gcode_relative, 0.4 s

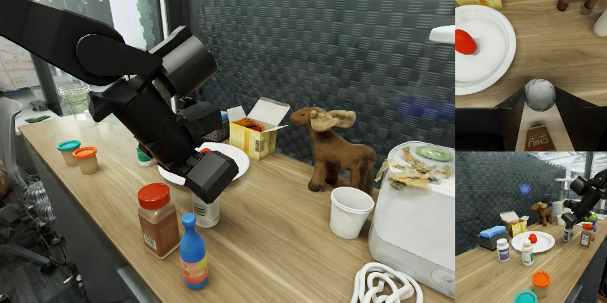R 471 -103 79, 50 -5 -86, -10 -100 0, 34. Camera 252 -370 308, 65 62 -45, 69 -72 -1

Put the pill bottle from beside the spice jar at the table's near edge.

G91 G1 X-15.1 Y7.0 Z27.1 A0.0 B0.0 C0.0 S26.4
